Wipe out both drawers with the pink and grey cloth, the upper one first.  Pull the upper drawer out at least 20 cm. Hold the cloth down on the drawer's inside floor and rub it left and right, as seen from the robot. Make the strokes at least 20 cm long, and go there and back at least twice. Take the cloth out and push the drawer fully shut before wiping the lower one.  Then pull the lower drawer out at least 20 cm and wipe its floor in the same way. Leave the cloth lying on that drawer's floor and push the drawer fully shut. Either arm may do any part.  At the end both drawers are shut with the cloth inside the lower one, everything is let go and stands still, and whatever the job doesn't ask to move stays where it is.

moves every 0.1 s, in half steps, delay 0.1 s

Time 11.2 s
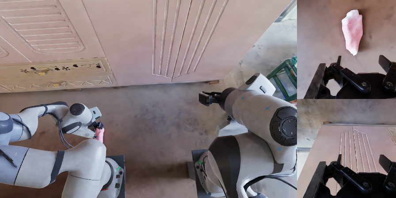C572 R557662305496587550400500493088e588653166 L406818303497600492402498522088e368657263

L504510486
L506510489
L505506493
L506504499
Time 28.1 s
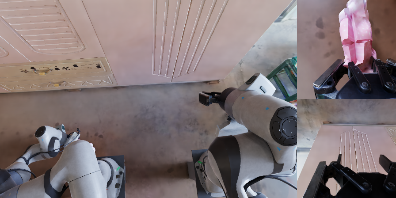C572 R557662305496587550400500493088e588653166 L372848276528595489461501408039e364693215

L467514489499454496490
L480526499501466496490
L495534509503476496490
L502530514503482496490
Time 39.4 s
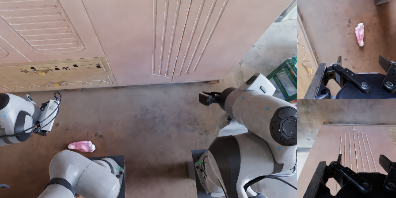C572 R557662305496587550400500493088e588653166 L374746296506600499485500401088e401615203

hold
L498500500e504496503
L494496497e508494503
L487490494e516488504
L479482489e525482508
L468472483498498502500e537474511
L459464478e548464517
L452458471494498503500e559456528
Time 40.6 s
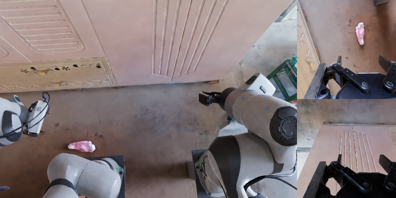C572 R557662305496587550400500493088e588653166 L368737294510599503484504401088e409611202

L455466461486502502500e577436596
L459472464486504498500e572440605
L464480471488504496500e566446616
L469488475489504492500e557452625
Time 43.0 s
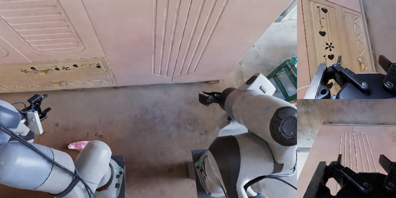C572 R557662305496587550400500493088e588653166 L360754331536556574490581443088e394616258

L459542563543462496500e406580465
L456534556541462498500e415578462
L453530550537460497500e421576459
L452526542533462499500e429572456
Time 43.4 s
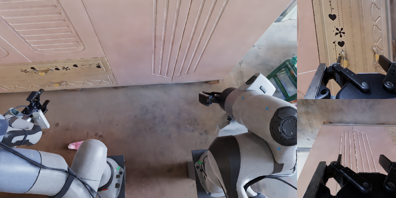C572 R557662305496587550400500493088e588653166 L352755341521538590495592462088e384624254

L453522536529464498500e435568457
L456520528525466495500e443564458
L463520521521468495500e451558461
L471522516517472494500e458552466
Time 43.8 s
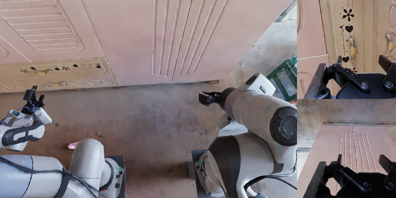C572 R557662305496587550400500493088e588653166 L343752347504524597496597476088e378629248

L482526512511478493500e464546471
L493528507507484491500e471540478
L501532504505488491500e474534484
L508534501503492490500
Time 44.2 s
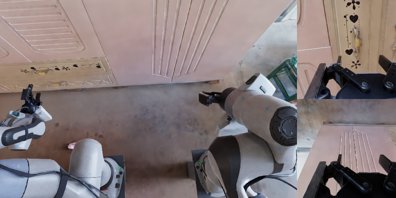C572 R557662305496587550400500493088e588653166 L338751349496518598496598482088e375632245

L514536502501492490500
L516536500501494490500
L516536500501494490500
L516536500502494488500
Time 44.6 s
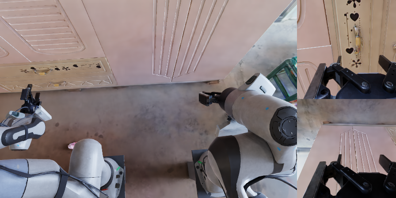C572 R557662305496587550400500493088e588653166 L338751349495517598496598482088e375633245

L514532500501494490500
L510524499499496494500
L504512499
hold
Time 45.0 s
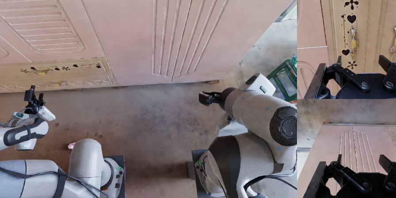C572 R557662305496587550400500493088e588653166 L340755349493516598501599484088e373636244

L496498499
hold
hold
hold
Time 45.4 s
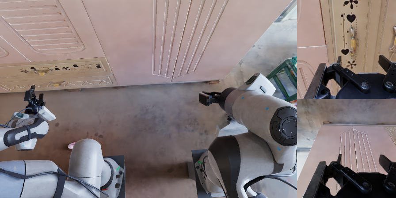C572 R557662305496587550400500493088e588653166 L339756349493517598501599483088e372637244

L502498498
L502496498
L502496498
L504496499
L504496499
L504496499
L506498499
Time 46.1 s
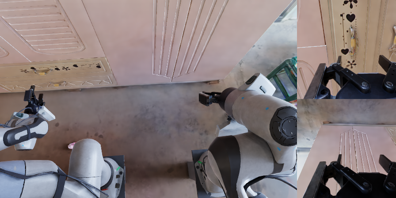C572 R557662305496587550400500493088e588653166 L339755349493517598501598483088e372637244

L506498499
L506500499
L505500497
L503500496
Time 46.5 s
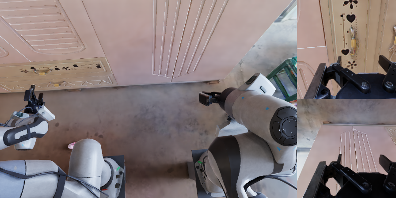C572 R557662305496587550400500493088e588653166 L339755349493518598500598482088e373636244

L501500496
hold
hold
hold
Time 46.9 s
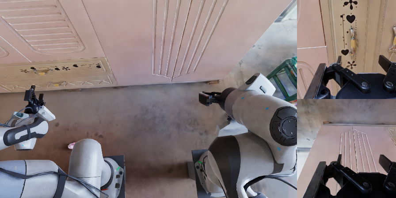C572 R557662305496587550400500493088e588653166 L340755349493518598501598482088e373636244

hold
hold
hold
L501502518502500500467
L503504535502500500467
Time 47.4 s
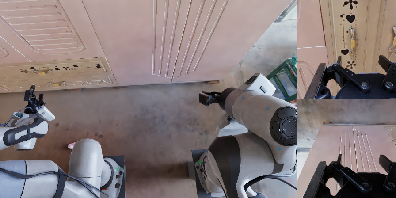C572 R557662305496587550400500493088e588653166 L340755349493518598501598482088e373636245

L503506563502500500468
L502510585502500500484
L496512582
L493518582
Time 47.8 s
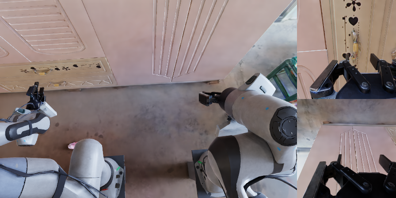C572 R557662305496587550400500493088e588653166 L342754356494518598502598482055e373636248

L486524573
L483528566
L480530556
L479530550
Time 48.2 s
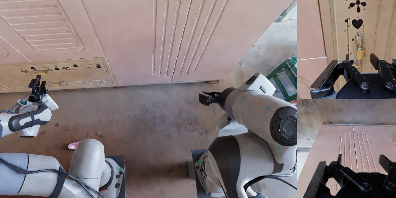C572 R557662305496587550400500493088e588653166 L343754365494518598501598482055e374637253

L478528543
L479526537
L479524535
L481522534
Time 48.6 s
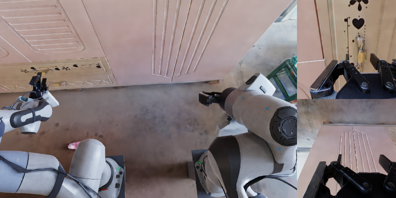C572 R557662305496587550400500493088e588653166 L343755369494518598502598482055e373640256

L481522534
L481522534
L482522530
L483522524
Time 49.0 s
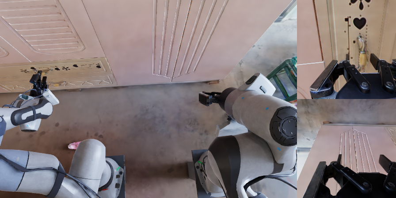C572 R557662305496587550400500493088e588653166 L342755372494518598501598482055e373641257

L481522518
L482522514
L482522514
L484520512
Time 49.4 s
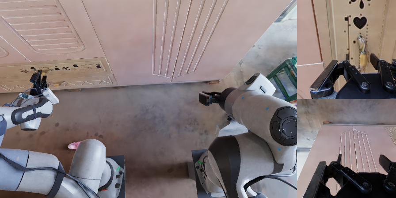C572 R557662305496587550400500493088e588653166 L342756374494518598501598482055e373642258

L489518507
L494512501
L498506498
L503500496
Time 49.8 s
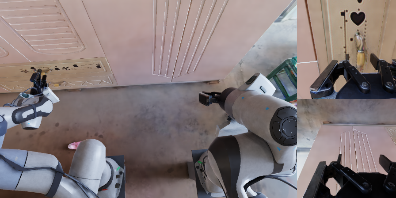C572 R557662305496587550400500493088e588653166 L340758375493517598503598483055e371645258

L505496497
L506494497
L506494497
L506496497
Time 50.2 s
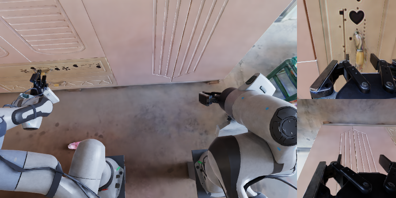C572 R557662305496587550400500493088e588653166 L339759375492517598502599483055e370646257

L506496497
L506496497
L506496497
L506496497
L506496497498502500460
L506496497498502500460
L506496497498502500460
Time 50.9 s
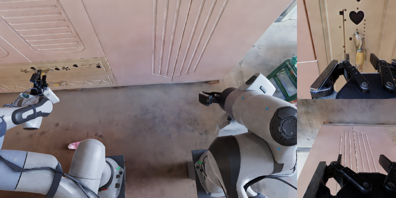C572 R557662305496587550400500493088e588653166 L339759375492517598502599483046e370646257

L505496497500502500463
L504498499500502500478
L505490497500502500481
L503492496500502500481
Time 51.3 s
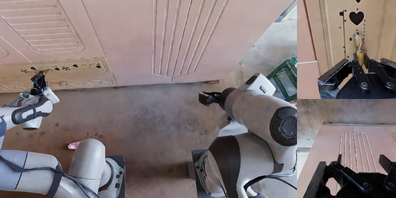C572 R557662305496587550400500493088e588653166 L340758375492518598502598483019e370646257

L503492496500502500481
L506492475
L507492452
L509492422
L511492396
L511490380
L512490372
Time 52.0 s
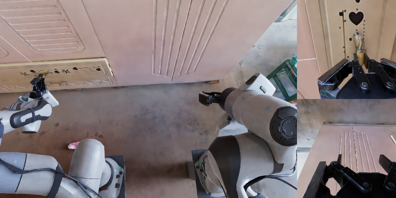C572 R557662305496587550400500493088e588653166 L340759369493519598501598482020e371643254

L512490372
L511490376
L511490382
L512490387
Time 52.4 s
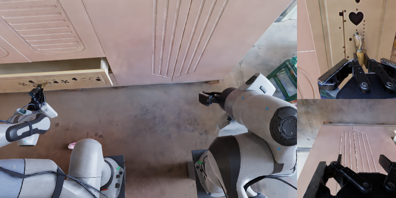C572 R557662305496587550400500493088e588653166 L341758352494519598501598481019e371639245

L511490391
L511490391
L511490391
L513490397
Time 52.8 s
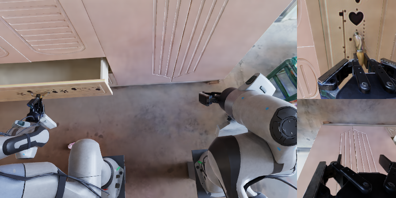C572 R557662305496587550400500493088e588653166 L342758337493519598501598481019e373635238

L511490421
L510490431
L510490443
L509490451
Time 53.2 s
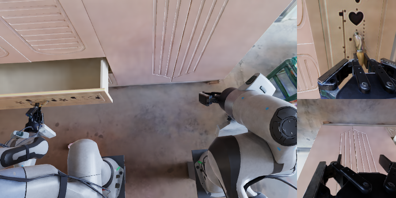C572 R557662305496587550400500493088e588653166 L342758325493519598501598481019e374633233

L508490457
L510490461
L509490465
L509490467
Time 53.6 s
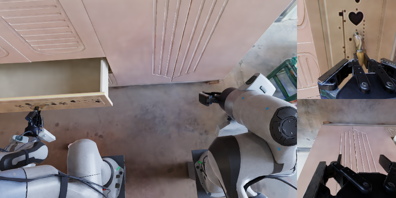C572 R557662305496587550400500493088e588653166 L343758320493519598501598481019e375632231

L509490467
L509490467
L509490467
L508490473
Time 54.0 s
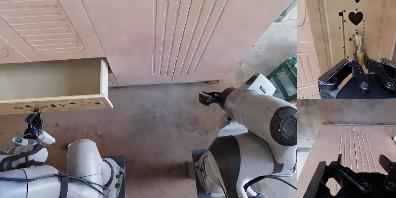C572 R557662305496587550400500493088e588653166 L343758317493519598500598481019e375632230

L509490479
L508490483
L508490487
L508490487
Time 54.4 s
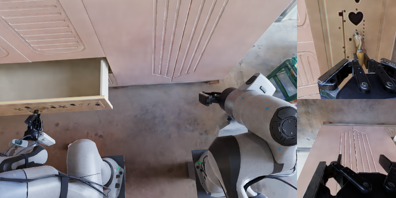C572 R557662305496587550400500493088e588653166 L343758316493519598500598481019e375632229

L508490487
L508490489
L507490491
L506490497
L508490503
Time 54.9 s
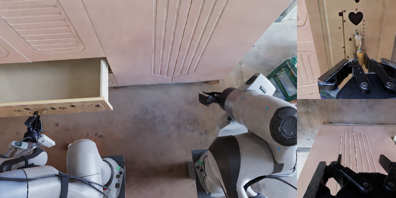C572 R557662305496587550400500493088e588653166 L343758313493519598500598481019e375631229

L507490509
L507490509
L507490511
L507490511
L507490511
L507490511
L507490511502502498540
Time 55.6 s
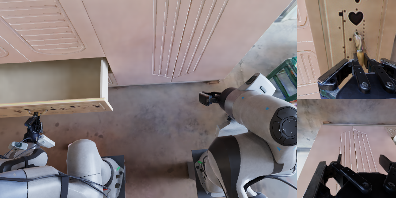C572 R557662305496587550400500493088e588653166 L343758313493519598500598481019e375631228

L507488509502502498540
L508488489502502498540
L499494462500500500540
L491516434490500499540
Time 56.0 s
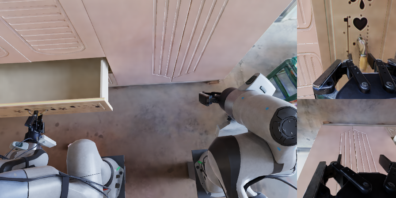C572 R557662305496587550400500493088e588653166 L346756313495516599502599484048e376630228

L486534415482502497533
L485542423480502497521
L486566441469506494508
L488588458459512490500
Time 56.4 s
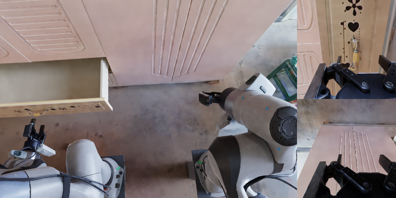C572 R557662305496587550400500493088e588653166 L348758301498521598504598479088e378628225

L487582478463510493500
L482590483459514492500
L478602481455516492500
L472590484460512494500
